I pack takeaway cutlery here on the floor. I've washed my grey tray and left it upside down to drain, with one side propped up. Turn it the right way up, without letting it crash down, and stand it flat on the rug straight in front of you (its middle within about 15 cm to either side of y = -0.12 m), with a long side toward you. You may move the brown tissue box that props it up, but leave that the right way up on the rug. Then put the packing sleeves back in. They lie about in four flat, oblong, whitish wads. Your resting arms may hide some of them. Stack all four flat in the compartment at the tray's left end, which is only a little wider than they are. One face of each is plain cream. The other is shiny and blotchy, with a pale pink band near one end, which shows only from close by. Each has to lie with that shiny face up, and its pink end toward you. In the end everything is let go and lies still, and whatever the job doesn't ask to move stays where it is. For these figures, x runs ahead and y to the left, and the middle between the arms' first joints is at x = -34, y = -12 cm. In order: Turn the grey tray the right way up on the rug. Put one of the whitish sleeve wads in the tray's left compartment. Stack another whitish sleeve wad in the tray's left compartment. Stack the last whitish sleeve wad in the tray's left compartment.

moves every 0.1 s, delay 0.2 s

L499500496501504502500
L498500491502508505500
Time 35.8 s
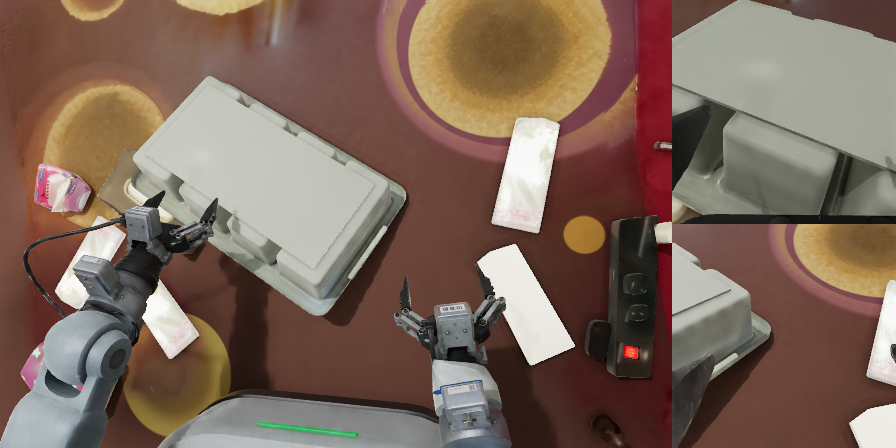C576 R501671249487561578599499517102e530591108 L397674282511561578599502484101e363611135

L494502481504516510460
L494503474506523513460
L491506468508525515460
L490507467509525515474
L490509467509524516486
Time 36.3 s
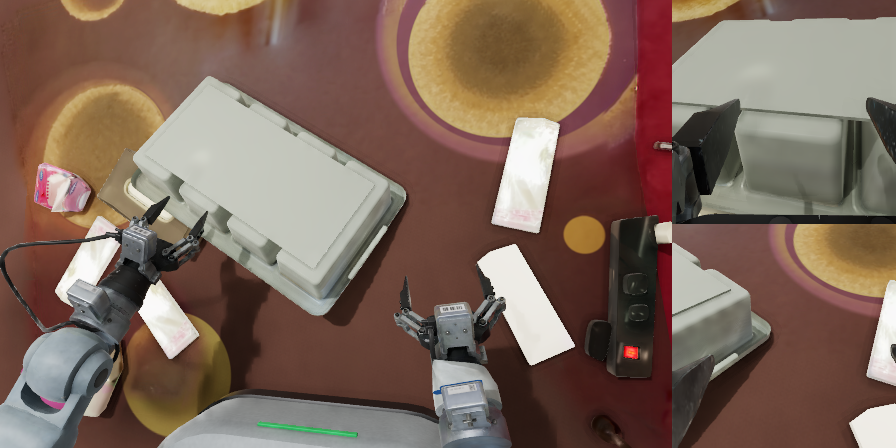C576 R501671249487561578599499517102e530591108 L395673274526555580587522456060e348600134

L489508469510524516495
L490511472511523515500
L489514475511523516500
L492518479510523516500
L493520484511523516500
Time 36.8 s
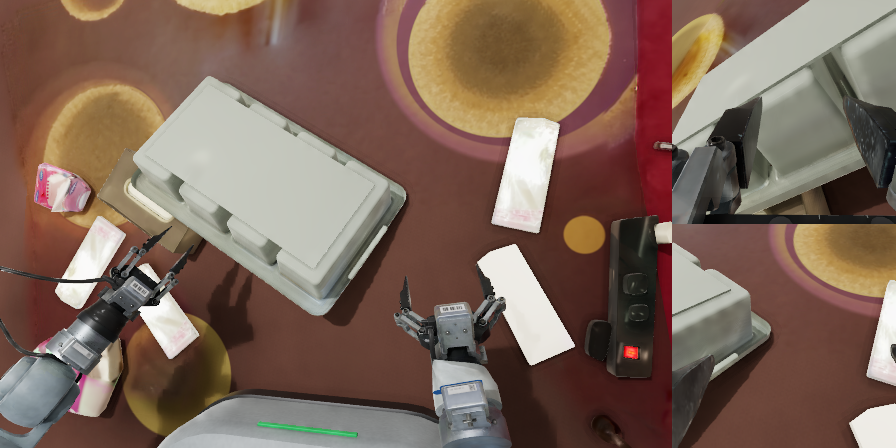C576 R501671249487561578599499517102e530591108 L392675260547548574550555433047e333585137

L495523491511523515500
L496525495510523515500
L496527500511523515500
L497528502512523515500
L497527503511521513500e495511532
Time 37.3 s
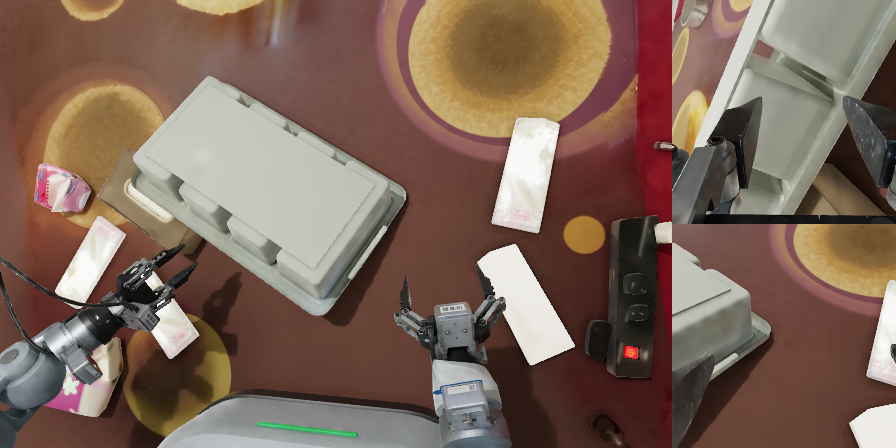C576 R501671249487561578599499517102e530591108 L391687254565549558495579438047e328585148

L498523503509519510500e494508533
L497517501506513507500
L498511502504507504500
L499506500502503502500
L500502501e496497508
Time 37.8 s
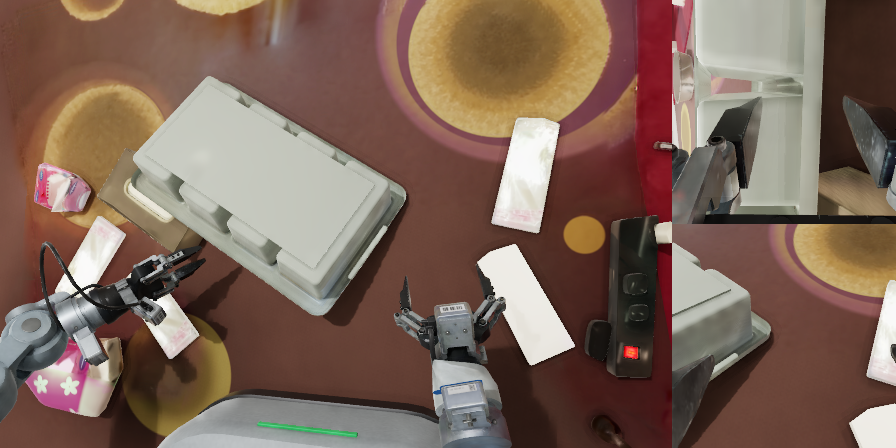C576 R501671249487561578599499517102e530591108 L391696255571552548471584453047e327589158

Le496496507
hold
hold
hold
hold
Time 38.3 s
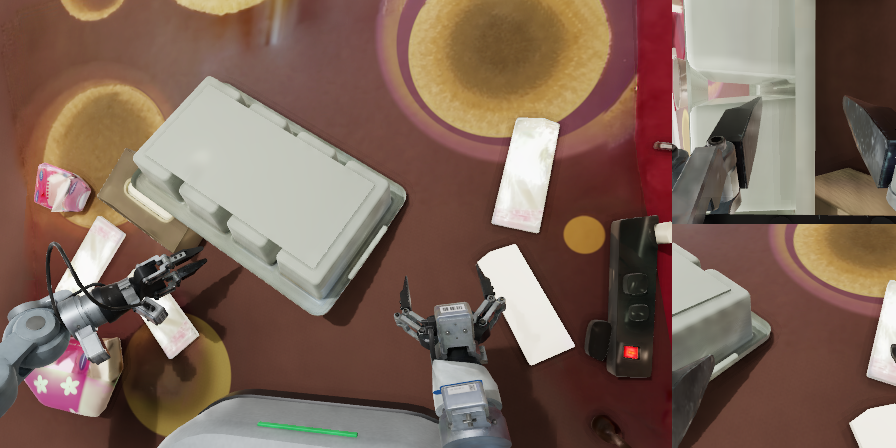C576 R501671249487561578599499517102e530591108 L391696255571552548470584454047e327591161

L506505504
L513511509
L519514511
L519515511e508515516
L513511509e502507516
Re507499502 L508507505
Re507499502 L503503502500501500460
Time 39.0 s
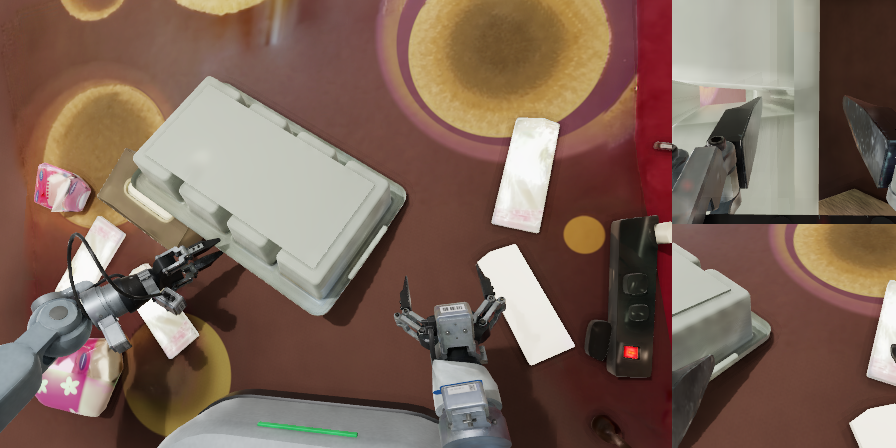C576 R501671249487561578599499517102e531591108 L398702260571551548471584454047e330596163

L502501500500500500460
L501501499500500500465
L501500499500500500481
L501500499500500500481
L501500499500500500481
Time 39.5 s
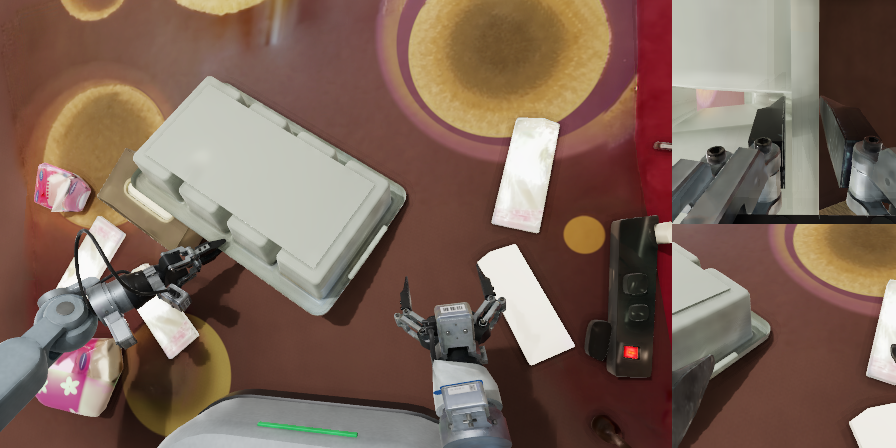C576 R501671249487561578599499517102e532591109 L399703261571551548470584454020e330596166

L502494501499500501490
L504488504497500501490
L509469512495501503490
L513454519493501504490e478471512
L520442529493501505490e479472519
L525439535492501505490
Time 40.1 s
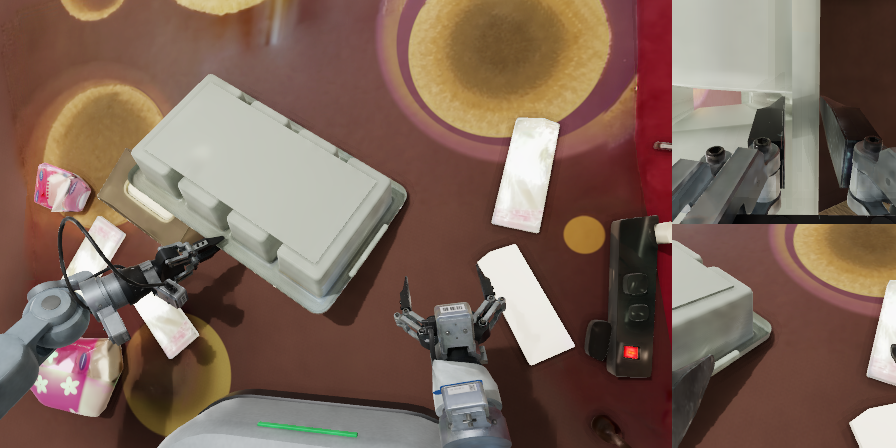C576 R501671249487561578599499517102e532591109 L401694264568560543467577446019e326592168

L530439541492501505490
L531441546492502506490
L533447550488501508490
L534452553484501510490
L535459555483501511490
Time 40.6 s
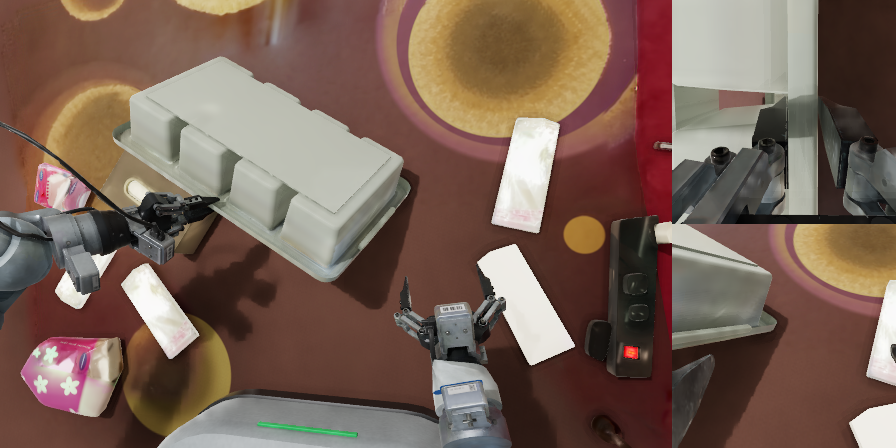C576 R501671249487561578599499517102e532591109 L412671281557577527456556430017e328589187

L534465557483501512490
L534474558482500512490
L534481558481500512490e566469603
R495500508502501500500 L528488550483500511490e554445590
R489501516504501500500 L518493541485500511490
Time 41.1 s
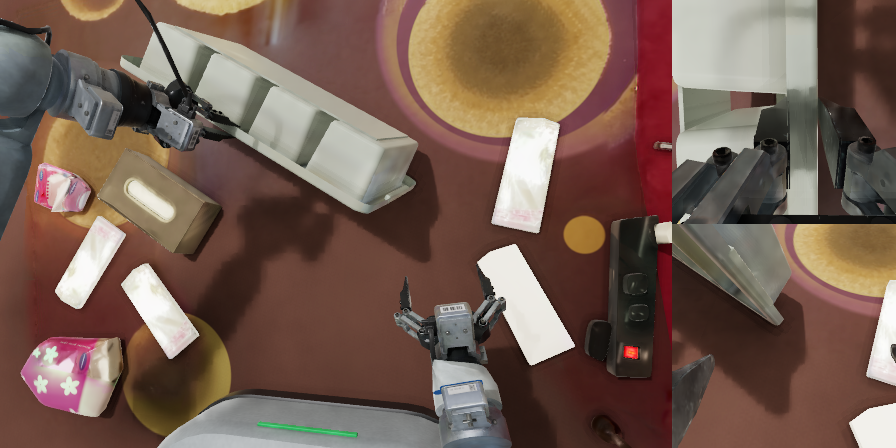C576 R501671249487561578599499517102e531593110 L431655307540592497447520418015e352593228

R476503533508503501460e488530520 L506493529490498509490
R468504546511504502460 L500490520494497507490
R459504552512504502462 L504487511496492504490e510470516
R460505554512505502481 L514483507498487503490e503478510
R458506554512504502493e482540550 L524486502497483502490
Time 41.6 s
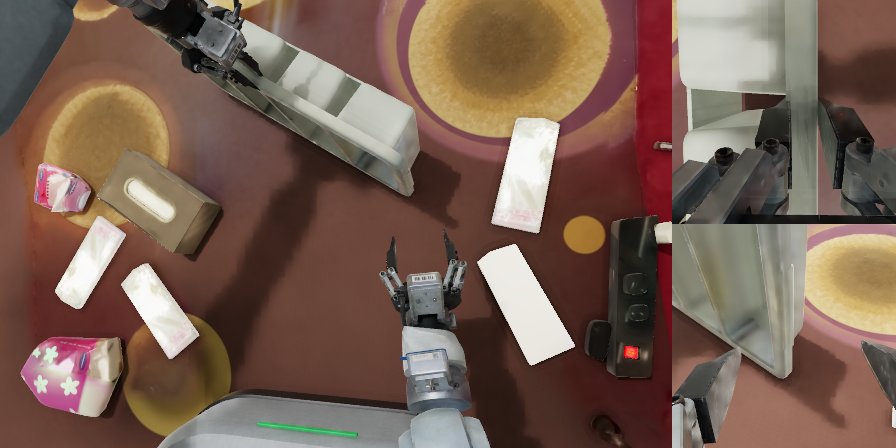C576 R490671268492547588599497510063e524606121 L438652318529594481450497413015e371574254

R460507553512504501500e488536556 L530491499496481501490
R454509549512503501500 L535493497496479500490
R450511544512503502500 L535494497496479500490e505492504
R452514536510503501500e474521553 L529494498496483499490e504489505
R455515530509503500500e480516555 L522494499497487500490
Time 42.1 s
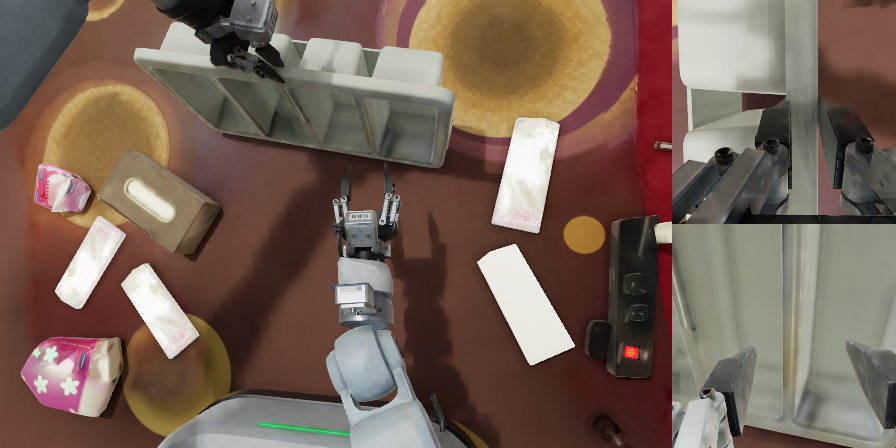C576 R467673296500523597600500500056e510623146 L453649316533593484490487401015e374570256

R465511521506500500500 L511495502499492500490
R475509513503500500500 L506495501
R492506505 L505494501e499490503
R495504501e506501509 L505494501e499490503
R500503499e510501506 L501494503
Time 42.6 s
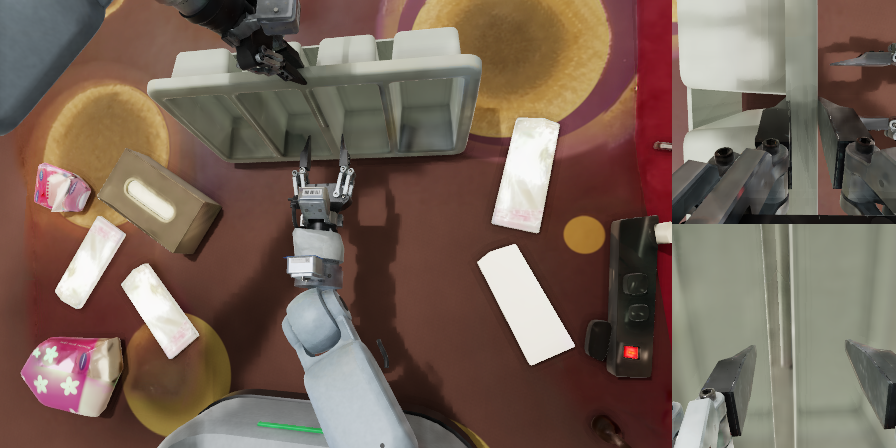C576 R455676304502514599600500498056e502628161 L457650316534593485500485401015e375569257

R498500500 L500495504
R498500500 L503495501
L502496500
hold
hold
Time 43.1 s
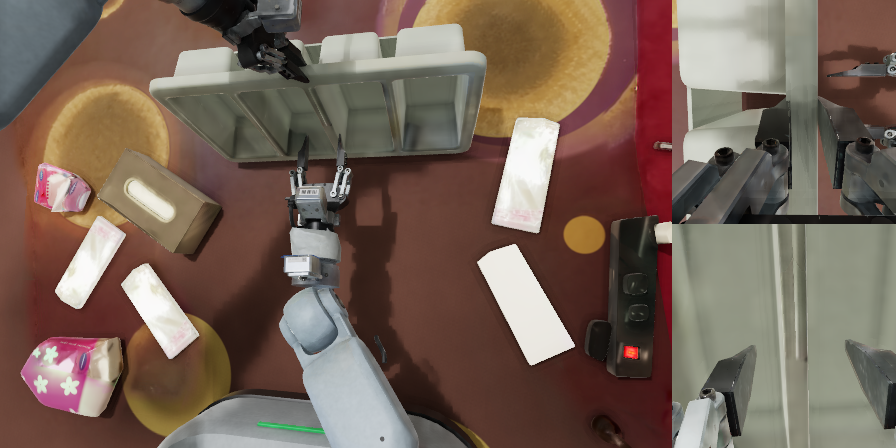C576 R455676304502514599600500498056e503629164 L457648316534593486499485401015e375567258

hold
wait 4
R499503511
R498506523500499501500
R498505533e504503538
R499506537e506501545 Le499490503
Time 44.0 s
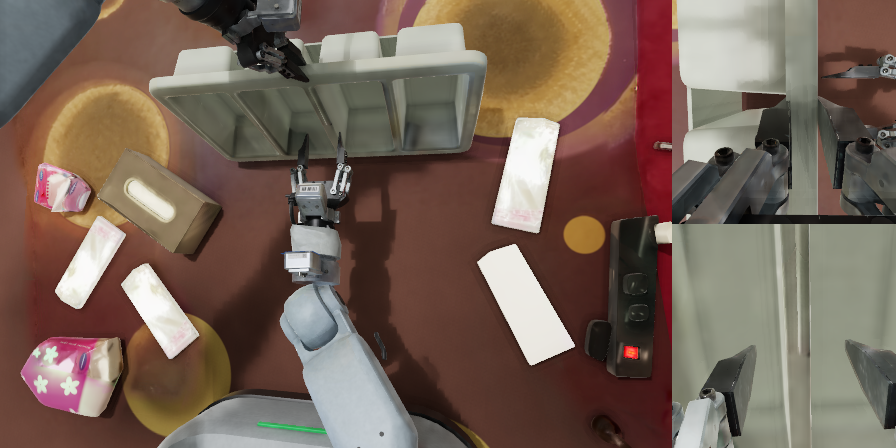C576 R454678310502515599600501498056e503629169 L457648316534593486499485401015e375566258

R497503529 Le499487503
R498501518 L498501501
R499501507500500501460e505499513
R500500503500500501460e507499508
R499498501501499499460
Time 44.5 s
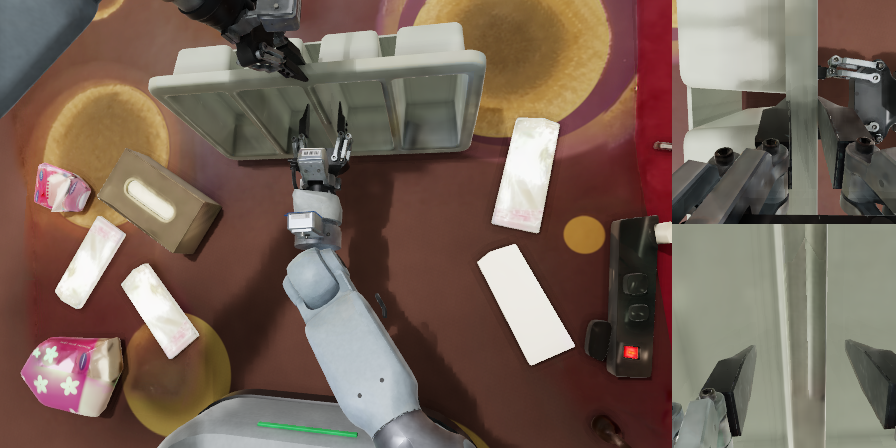C576 R454680320502515599600502498046e504629181 L457648317533593486499486401015e375564258

R499499500500499500473
R497498500500499500479
R497498500501500500479
R498498499501500500479
R497499500 L500500500500500500532
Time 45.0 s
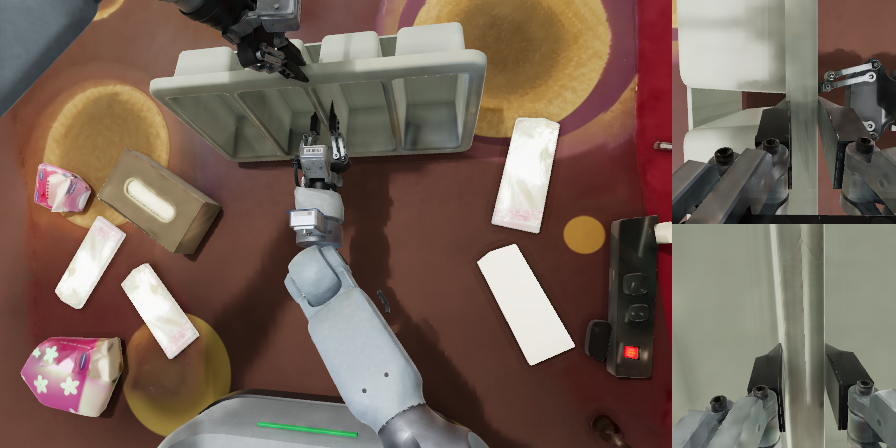C576 R455680320502515599600501498022e505629182 L457648316534593486499485401015e375563259

R498498500 L500499500500500500532
R499497500 L499501500500500500527
R501494503 L498504499500500501509
R501494503 L498504499
R501495503 L498503499
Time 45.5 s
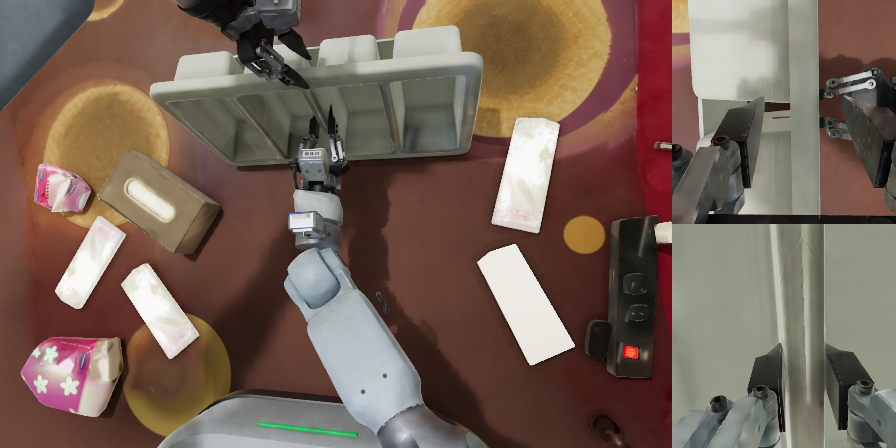C576 R454681319501516599600500499022e505629182 L458647317534593486499486401046e375563259

R500496502 L499502499
R500497502 L499502499
R500498501 L494493499
L490485498
R500500498497500500490e514499506 L479470497
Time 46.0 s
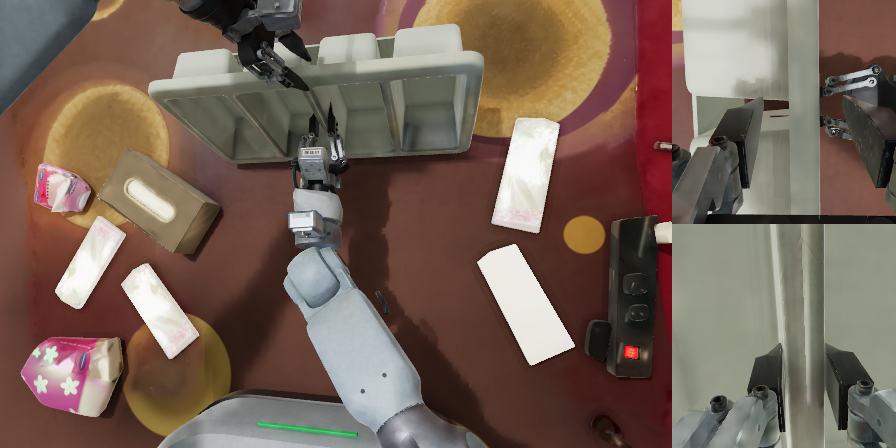C576 R454680320501515599600501499022e506629183 L457647316534593486499485401046e372561258

R500501496493500500490e520498507 L473459494501501500500e469465495
R497501491486498499490 L468474483503504501540e461468489
R495501487481499499490 L465496473506507504540
R497499483478500500490 L466518457505509504540
R499499482476500500490e514498504 L468526452505511504526
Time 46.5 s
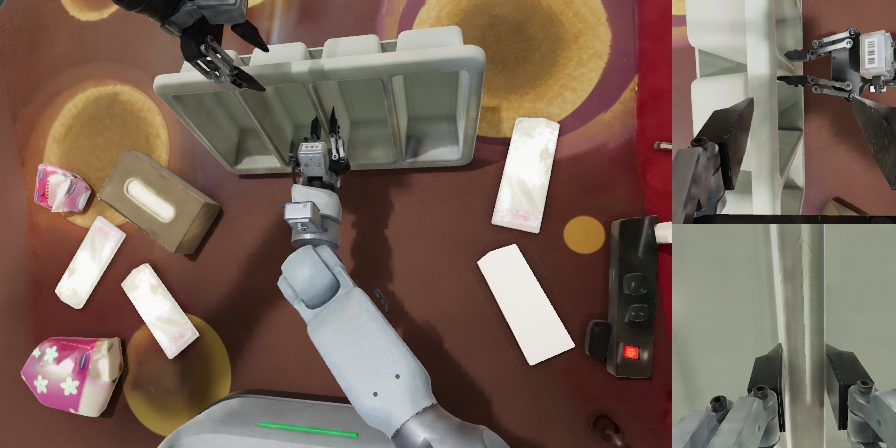C576 R454683316502539592600499498022e512629184 L440637308530595489494491401081e356553252

R501497483476500501490e511498512 L468531448504511504514e462498473
R499494486477499500490 L468531449505511504506e465497472
R497497487476500501490 L467530450505511505500
R499503486476500501490e487498521 L468529450504511504500
R501511485476500500490e510491545 L468530448504511504500
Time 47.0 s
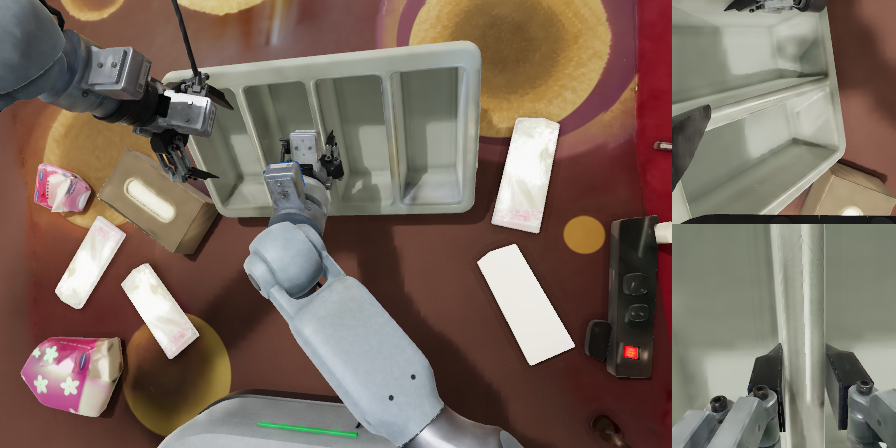C576 R454684307502573568600499499022e515627188 L423651289522598495479499402101e338552240

R503516487476500499490 L467530449504510505500
R504523488476499497490 L468530448503510505500
R505528487475499498490e515472563 L468530449503510505500
R506531487476498498490e511470558 L467530449502510505500
R511530491479499496490 L468530448502511505500
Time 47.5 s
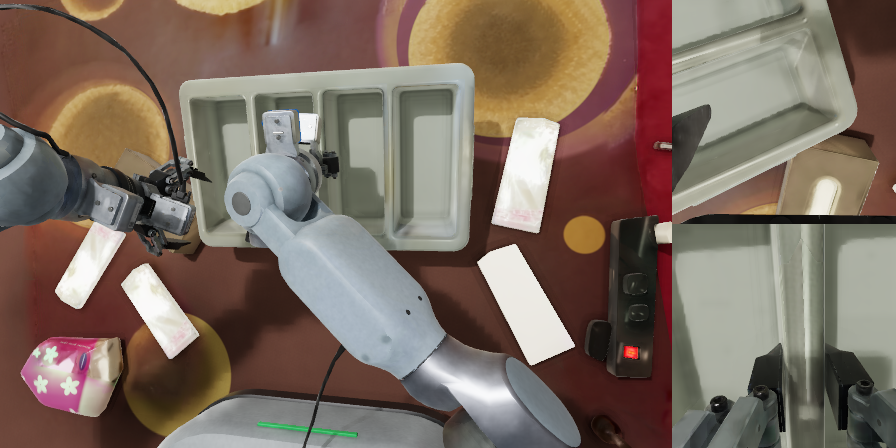C576 R451694296498596527600503498022e517621210 L405667266512599501461506408101e325553225

R511523494485499497490 L467530449502510505500
R508517495491499498490e501482525 L467530447502510505500
R506509497495500498490 L467530449502510505500e487505469
R506506498 L467531447501509505500e489506471
R504504498e507490511 L467531448501509506500
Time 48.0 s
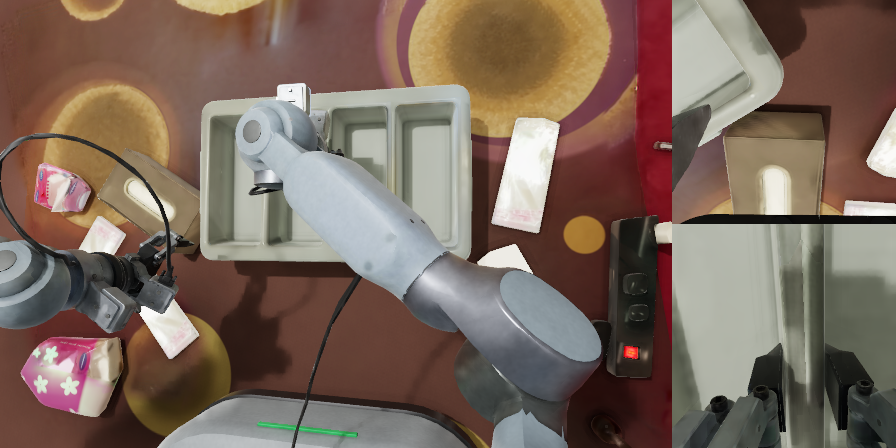C576 R453702294501600506600499498022e519610228 L385683241501600508442507419101e317553210

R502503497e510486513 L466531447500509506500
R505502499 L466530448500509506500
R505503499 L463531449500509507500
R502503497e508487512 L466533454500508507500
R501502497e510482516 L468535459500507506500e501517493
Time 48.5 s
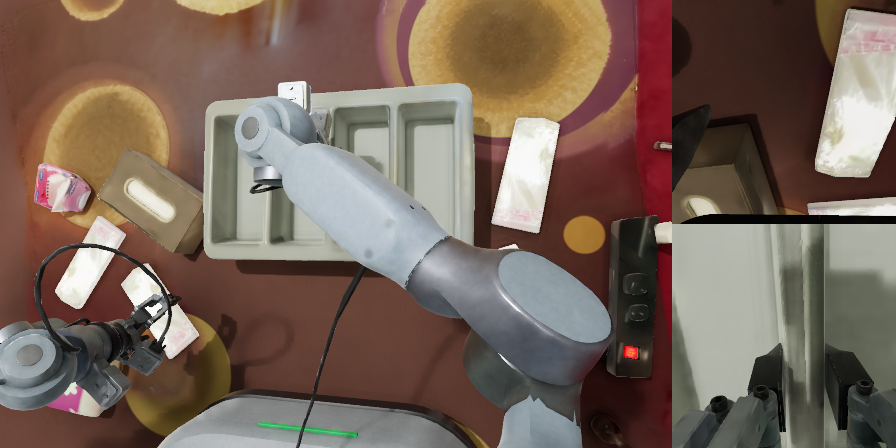C576 R454703294501600505600499498022e520606232 L370697220494599512429504430101e315557202

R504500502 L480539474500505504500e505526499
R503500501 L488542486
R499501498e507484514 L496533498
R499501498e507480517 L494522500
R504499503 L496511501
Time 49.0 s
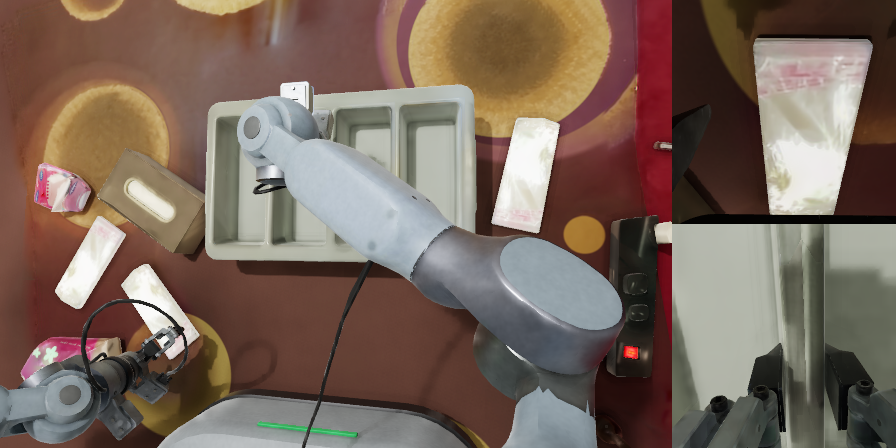C576 R453703292500600503600500498022e522603235 L362715209489599513424500435101e317565202

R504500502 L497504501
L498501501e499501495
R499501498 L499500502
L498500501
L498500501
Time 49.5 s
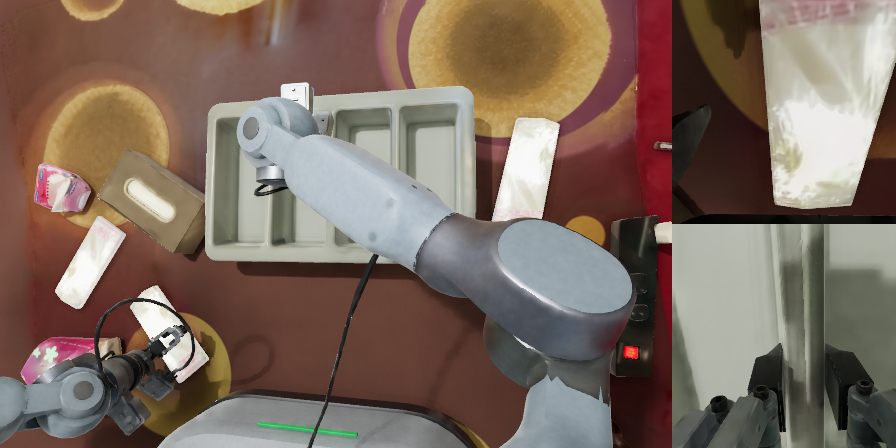C576 R454703293501600504600499498022e523599238 L361718209489599513424500435101e319569203

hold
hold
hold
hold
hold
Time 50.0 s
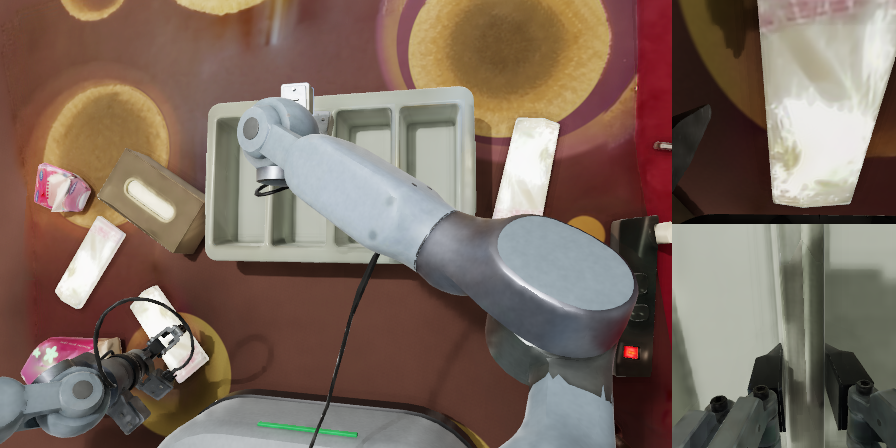C576 R454703293501600504600499498022e523599239 L361718209489598513424500435101e318569203

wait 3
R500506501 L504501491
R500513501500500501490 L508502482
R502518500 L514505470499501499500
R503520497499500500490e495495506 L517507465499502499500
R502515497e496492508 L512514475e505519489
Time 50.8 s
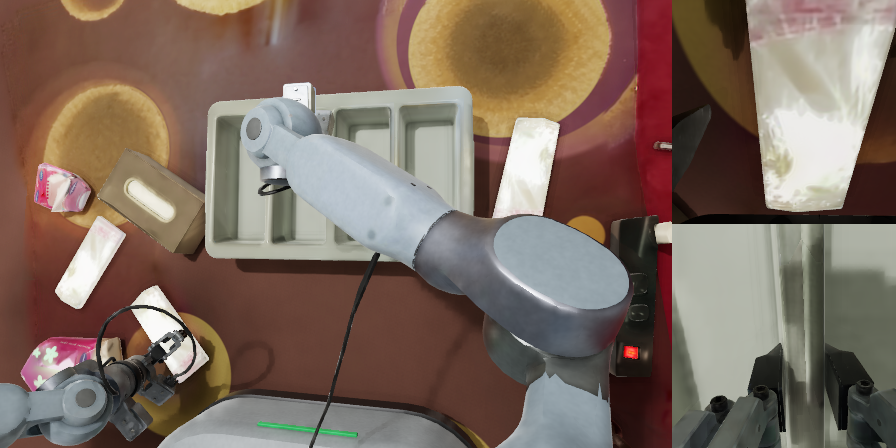C576 R454707294500600505600500498022e522599239 L363719204488598514424500435101e319571202

R503508502 L507520489e505519488
R503503503 L500516499
R501502501 L500510501
R501501500500500500527e500494505 L501505500500500500460
R501501500500500500527e500494505 L501502500500500500460e500503496
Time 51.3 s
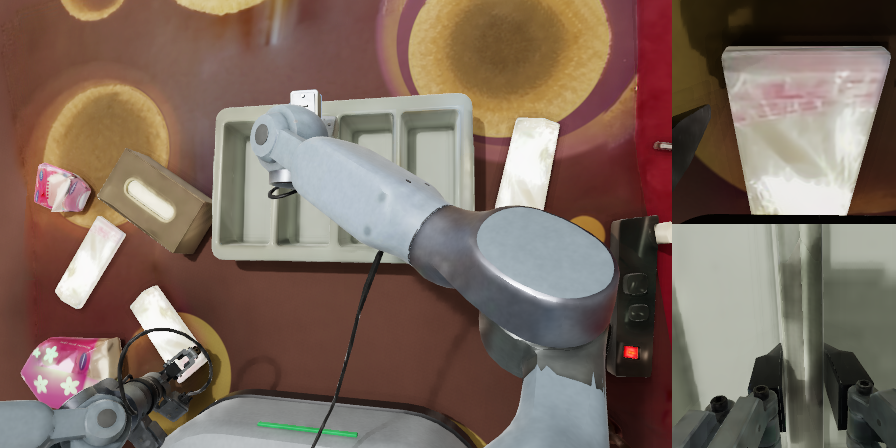C576 R454711293500600504600500498021e521597241 L365726197489598513423500436101e321578199

R503501500500499499524 L502501500500500500460e499501495
R503504497499500499508 L501500500500500500460
R503504497 L500500500500500500460
R502502498 L500500500500500500460
R501501499
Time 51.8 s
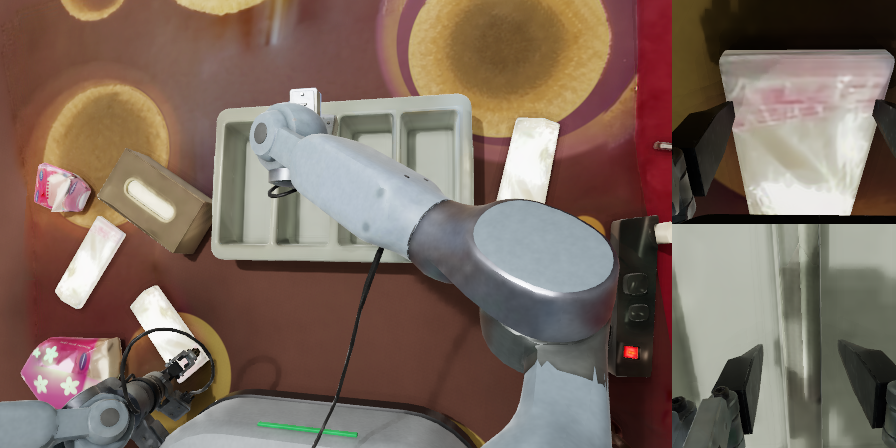C576 R454711294499600504600501498048e521596242 L366726197488598513423499436076e321579198

hold
R500492500
R500484501
R499466502 L500492500
R498452502 L500484500
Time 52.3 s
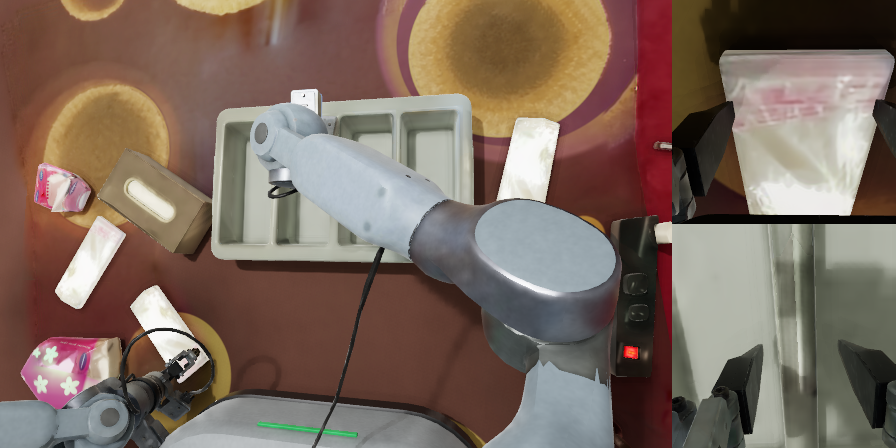C576 R455709293500600503600500498048e523594242 L366726197488598513423499436076e320577197

R510455506502500501540 L502466500e486475483
R523465508502501501540e532477504 L504452501e482465478
R546482510502503500540e539479497 L509449505500500498490
R558493513503503499525 L515452513500503498490
R565500511503504499513 L521461529500506498490
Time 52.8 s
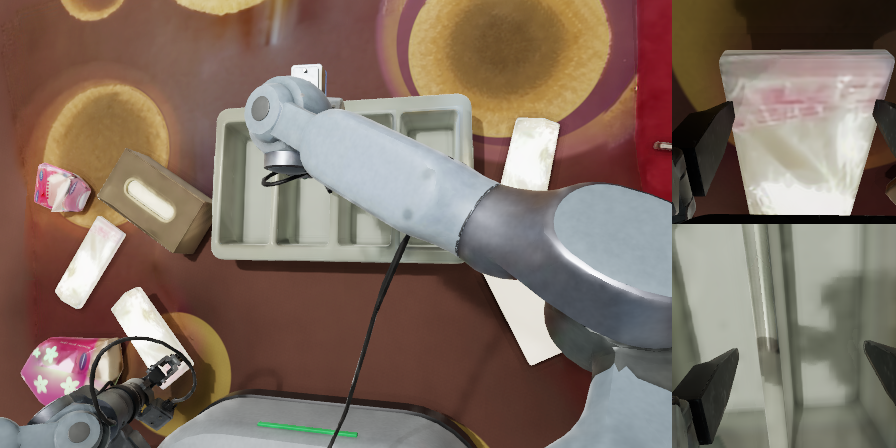C576 R468691296500600506600500494093e538586241 L365707198487598512422498437076e315567193

R563499510503504499505 L526470538499508498490
R563498510502504499500 L531479553500512498490
R562498511503504500500 L533485559500514498490
R564498513503504500500 L535487564500514498490e509518520
R564499512502504499500 L532488564500514499490e511520522
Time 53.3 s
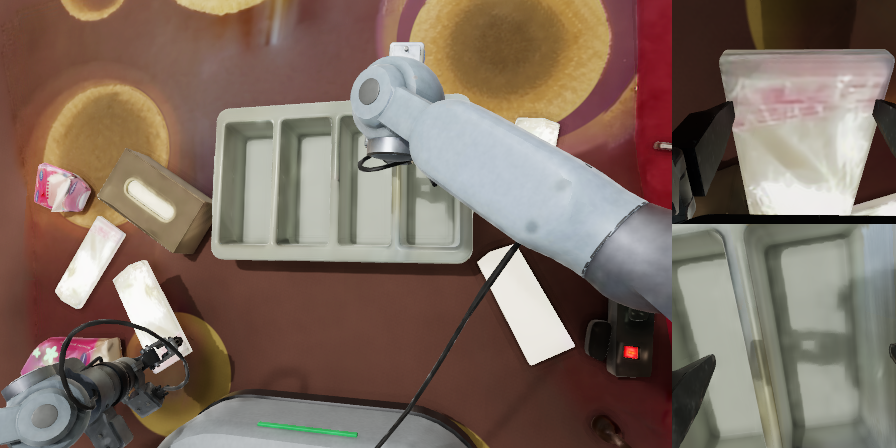C576 R499691301502599510599499488101e555580234 L376696215491599510413497452076e315563196

R564499513503505499500 L532489564501513499490
R566499513503505499500 L532489563500514499490
R562503512502505499500e516484490 L531489564500514499490
R557506512502504500500e511486495 L530489565501514499490
R547515509502503499500 L530489564501514499490
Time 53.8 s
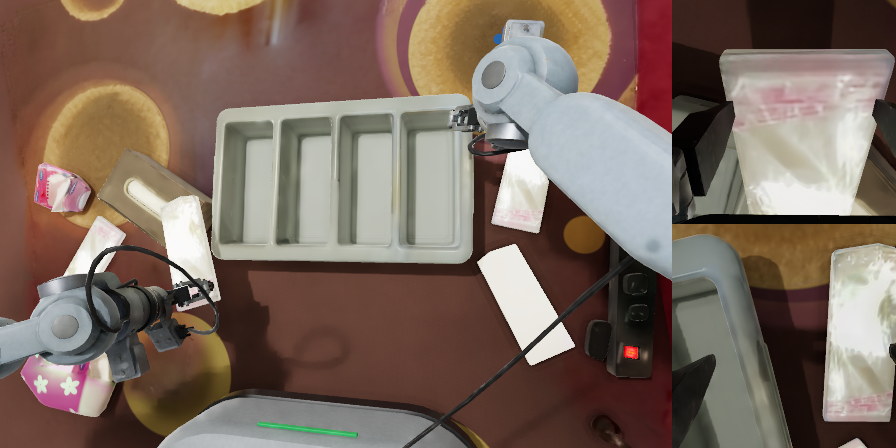C576 R530692306503599514598500480101e566575226 L393691244496600509403498476076e323571210

R539524505501503499500 L530488563500513499490
R519536501 L525494556500511499490e525512529
R511544499 L521501550501510499490e524512524
R505543498e480516513 L510513527501505500490
R505539497e480514512 L503520512
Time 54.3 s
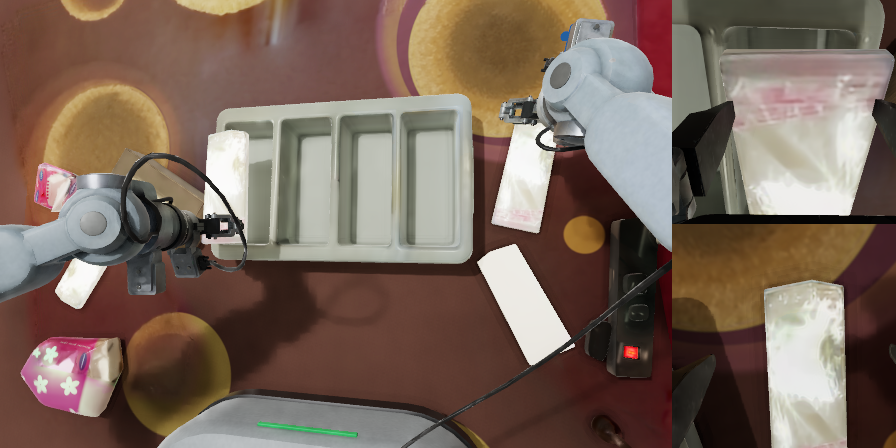C576 R544705310503599516598500478101e565576227 L408688271500600508400500500075e333577225

R506526498 L498515501
R505517499 L500506498
R503508500
R501503500
hold
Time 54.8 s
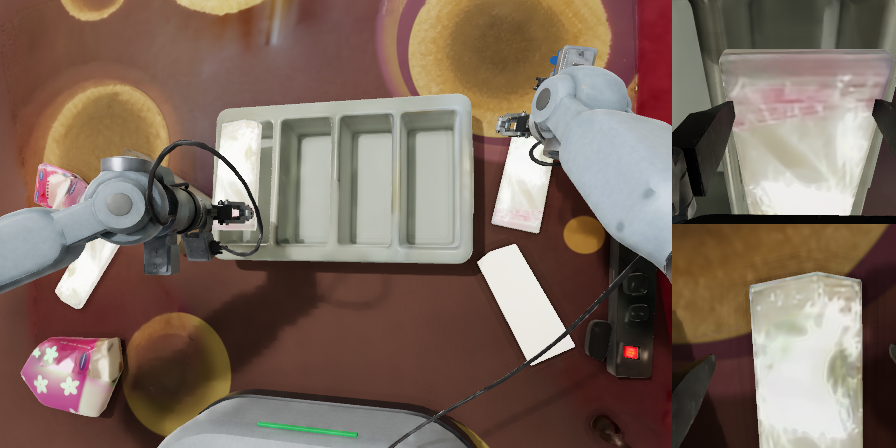C576 R546717309504599516597500478101e557582231 L409693273500600509400500501075e337580228

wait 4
R503508503 L500505501496500500490
R506515506 L500511501493500500490
R506518503 L499521504489499500490
R506518500 L498528504485499500490
R504513498 L496527505488499501490
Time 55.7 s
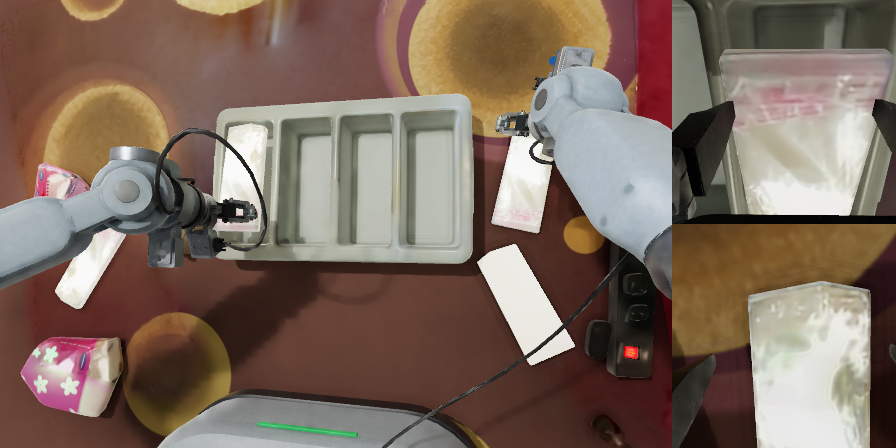C576 R546722311504599516597500478101e553585232 L410698272501600498400501502075e341581231

R503508498 L494523505492499502490
R503503500501501499460 L495520501494499501490e516499514
R501501500501500499460e499494505 L497518499496499500490e513496513
R498500498500500500460e499493506 L493511501
R500498500499499500460 L496507500
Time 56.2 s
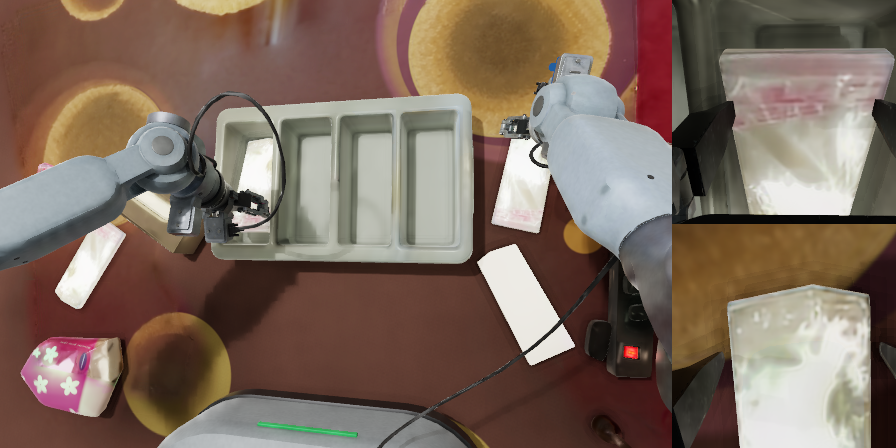C576 R547726310505599517597499476073e550587234 L410710273500599483400501501075e351584238

R499499501500499500460 L499504500499500500514
R500499502500500500460 L499502499499500500507e503497504
R499499501500500500460 L499501498499500501505e501496504
hold
hold
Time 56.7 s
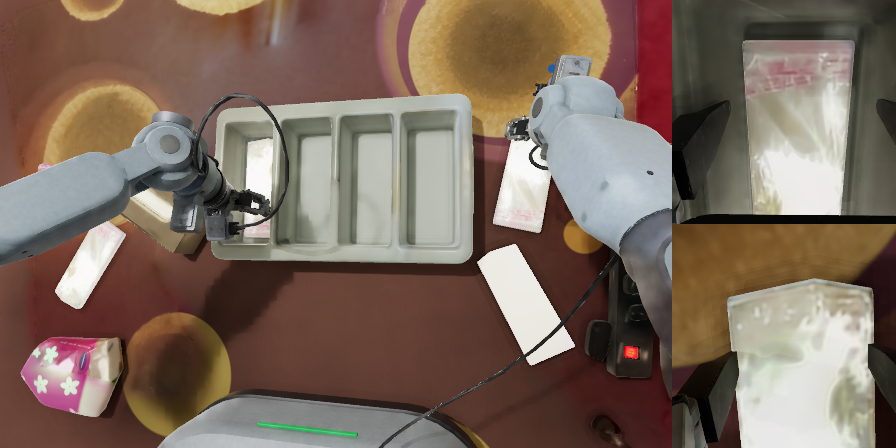C576 R547726311505599516597499477072e550586235 L409711273499598482400500501082e353584239

hold
R499492500
R500483500
R500464501 L500490501
R497449502 L500479502e493480507
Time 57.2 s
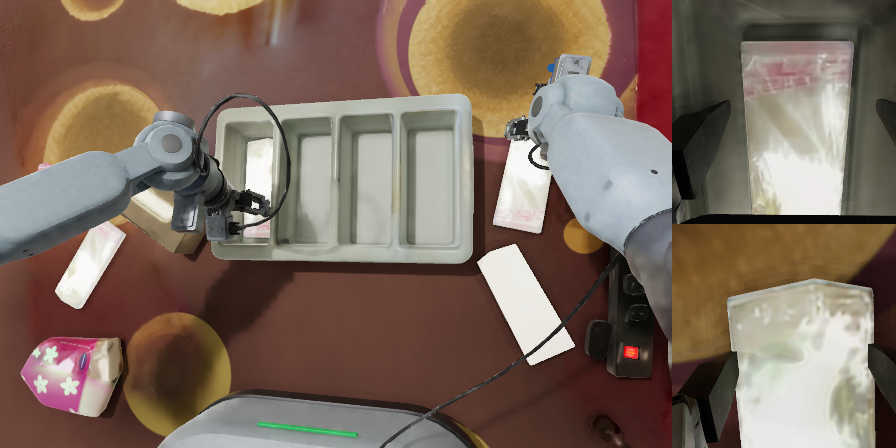C576 R548721310506599516597498477072e555581233 L410710273499598482400499501082e352581240

R490444504 L500458504e484469507
R483446503501500502490 L500443504502502500500
R471456501500501502490 L516440503508509496520
R463463501500502501490e506480503 L532443501513517493520
R446474500500503501490e495490510 L544446497517523492514
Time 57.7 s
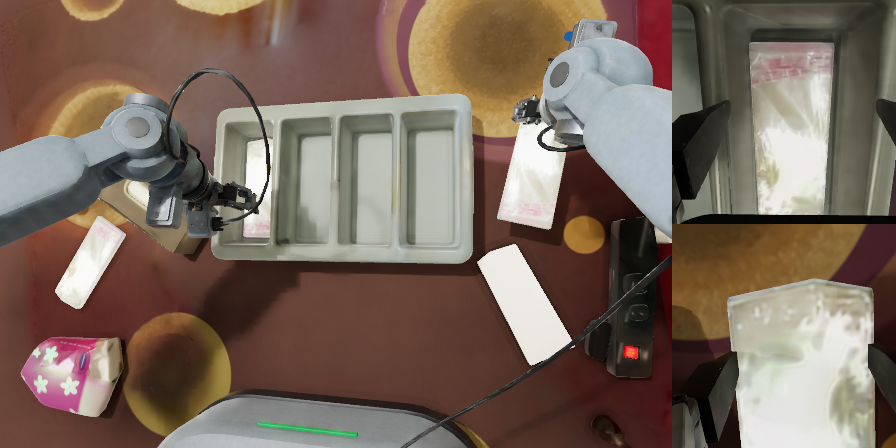C576 R545698310506599516597498474072e564570231 L410691275500599486400500505087e347572241

R440482500501504500490 L549448498520525493500e490476500
R431488498500504501490 L546453495519523495500e497478505
R430490498500504501490 L541458495517521497500
R430490500500505501490 L527472495511515498500
R430491499500505501490 L518482496507510499500
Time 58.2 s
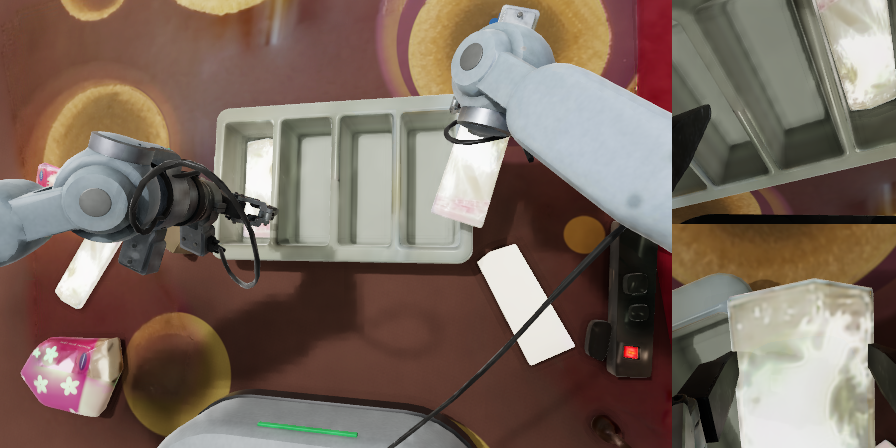C576 R516689310507599515594498466072e558569237 L432666275510598517410502544101e342562241

R431491498500505501490e467524513 L507492498503504500500
R432492497500506501490e464527511 L503497498e503488506
R430493497500507502490 Le503486506
R431492498500506501490
R441493499500505500490
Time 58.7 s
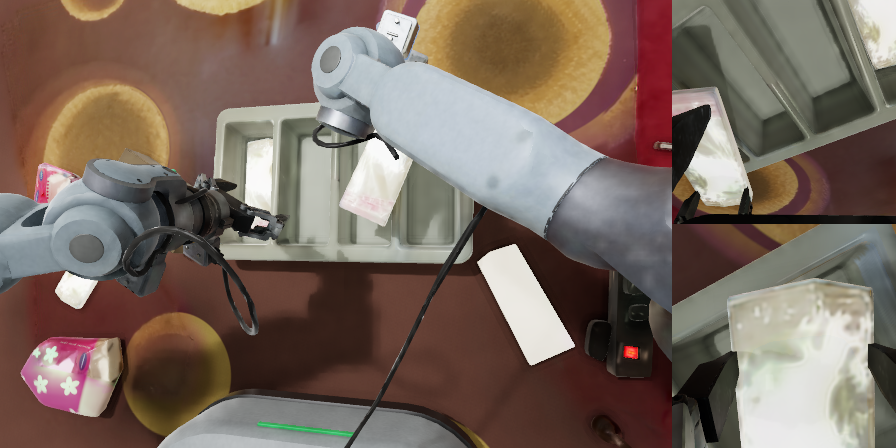C576 R481684310508599515589499455072e542577245 L437662274513597522414500551101e343558243

R448494499500505500490e459513509
R467497500500504500490e471510504 Le502490504
R478499499 Le503489504
R494501500
R498501500
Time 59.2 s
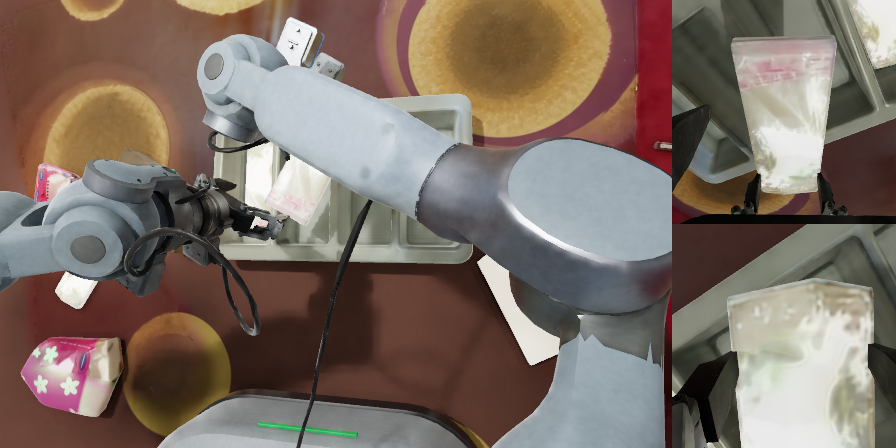C576 R458681310509599515586500450072e525582250 L436662274513597522414500551101e343556244

hold
hold
hold
hold
hold
